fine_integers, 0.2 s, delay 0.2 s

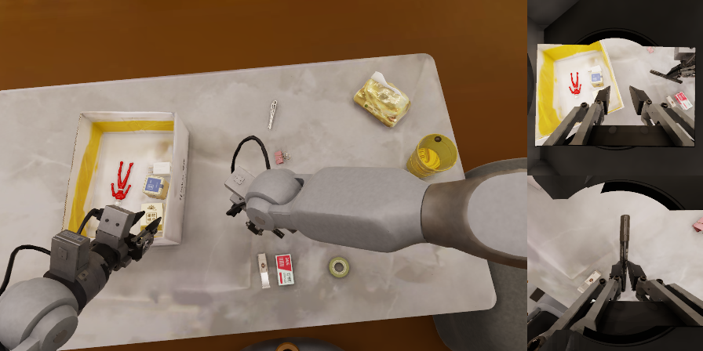R 473 28 64, 6 7 -100, 74 -68 0, 13. L 477 255 196, 57 -32 -76, -43 -90 5, 37. Camera 317 37 955, 29 -3 -96, -10 -100 0
47319,2814,6391,-28425,-12461,-1319,1279,47714,25538,19604,27040,-5917,9867,3749

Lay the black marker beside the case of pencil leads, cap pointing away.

44049,5074,6424,-30012,-8475,-562,54,47716,25523,19615,27049,-5920,9885,3832
